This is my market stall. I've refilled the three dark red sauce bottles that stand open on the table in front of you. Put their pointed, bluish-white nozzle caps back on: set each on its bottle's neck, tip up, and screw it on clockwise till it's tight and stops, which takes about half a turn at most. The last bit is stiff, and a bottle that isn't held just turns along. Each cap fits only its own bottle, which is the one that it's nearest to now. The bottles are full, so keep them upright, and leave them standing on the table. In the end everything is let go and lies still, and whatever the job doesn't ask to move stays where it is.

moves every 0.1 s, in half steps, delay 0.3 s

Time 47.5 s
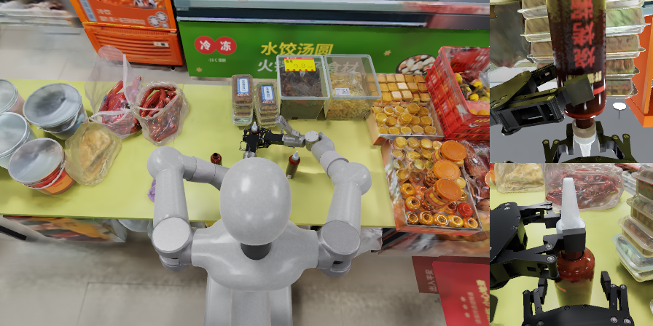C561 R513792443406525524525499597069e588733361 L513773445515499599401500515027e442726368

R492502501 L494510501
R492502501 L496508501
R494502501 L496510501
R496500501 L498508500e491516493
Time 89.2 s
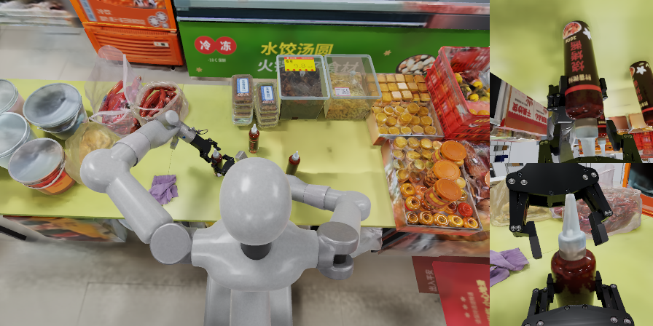C561 R469792412413509549549500587049e593754346 L472777410565575488518500598057e405696350

L502496498502466498500
L502494500500464498500
L502496500500466498500
L502496498500468500500
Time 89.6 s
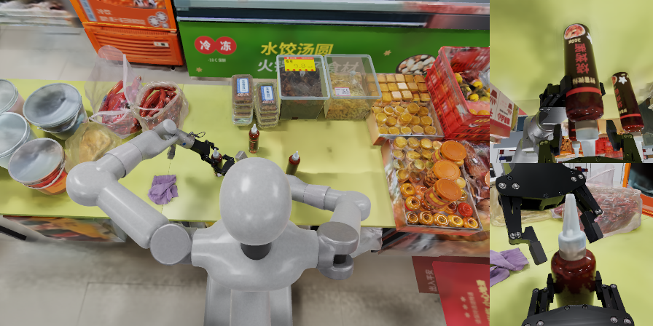C561 R469792412413509549549500587049e593754346 L472778410566575505492500600057e397697342

L500496498500466500500
L502494500502466498500e479518467
L502496500502466498500e481518471
L504498497500468498500
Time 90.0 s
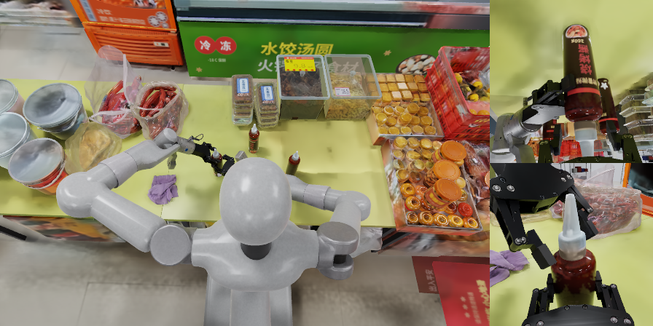C561 R469792412413509549549500587049e593754346 L472778411562575522466500594057e392698334

L503498495500468500500
L502498498500466500500
L503498495500482498500
L503498495
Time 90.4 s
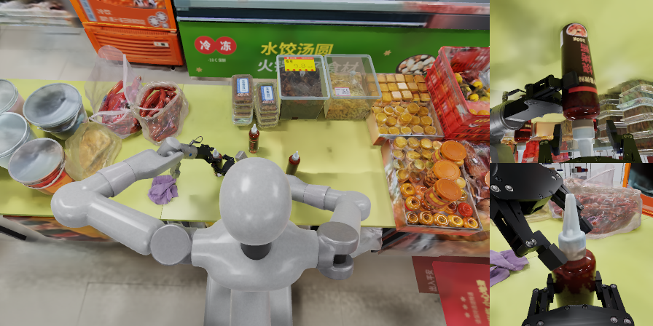C561 R469792412413509549549500587049e593754346 L471777411555574538443499582057e389700329

hold
hold
hold
hold
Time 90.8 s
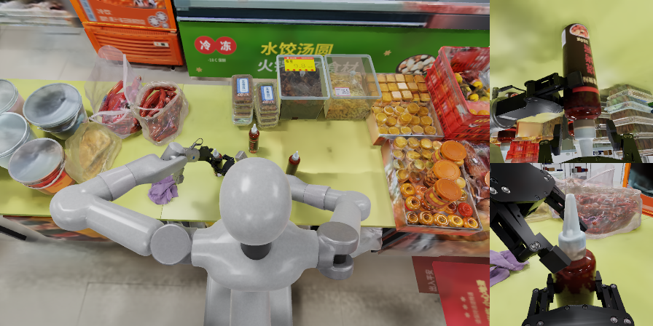C561 R469792412413509549549500587049e593754346 L472777411550574544434500576057e388701328

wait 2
L500500500500500500460
L500500500500500500460
L500500500500500500465
L500500500500500500484
L500500500500500500485
L500500500500500500485
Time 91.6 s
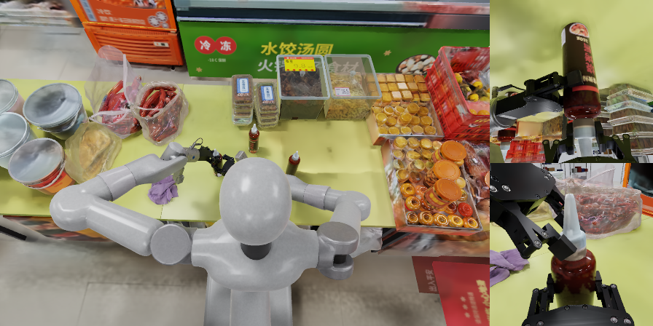C561 R469792412413509549549500587049e593754346 L472777411551574544434500576027e388701327

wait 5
L502502500500514500490
L502504500500530500490
L502504500498534500490
L500504498498534500490
L502504498500534500490
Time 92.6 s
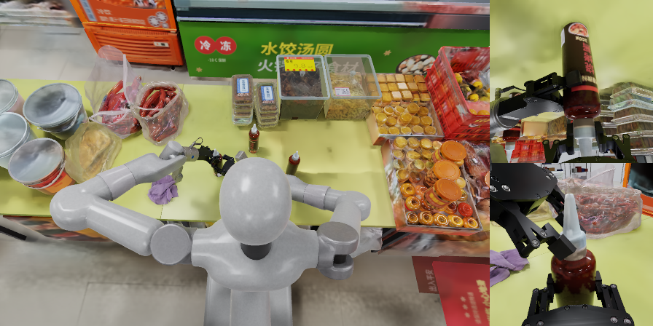C561 R469792412413509549549500587049e593754346 L472777411554574540440499580026e389701328

L502504498498534500490
L502504498498534502490
L503504495498534502490
L503502495498536500490
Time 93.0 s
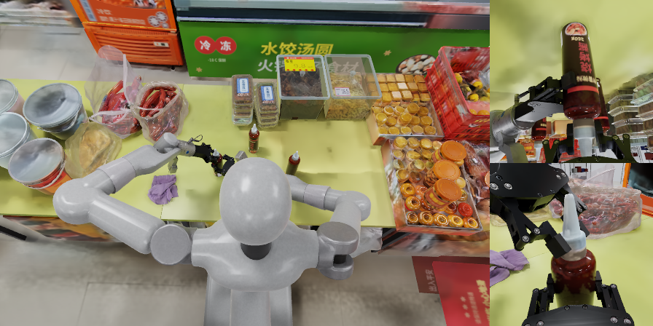C561 R469792412413509549549500587049e593754346 L472777411562574526463499593026e391699332

L503502495498536500490
L503504495500536500490
L505504495500536500490
L505504495498536500490
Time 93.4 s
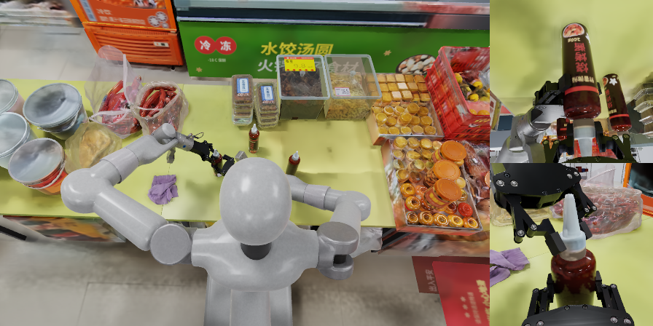C561 R469792412413509548549500587049e593754346 L471777411566575509487499599026e395698339

L505504495498536500490
L500500500500500500490
L500500500500500500490
L497498496500508500490
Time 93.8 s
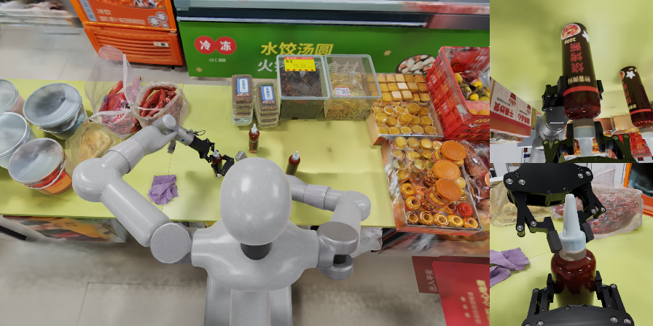C561 R469792411413509548548500588049e593754346 L471777410566575492513499599027e401698346

hold
hold
hold
L506500499500514500490
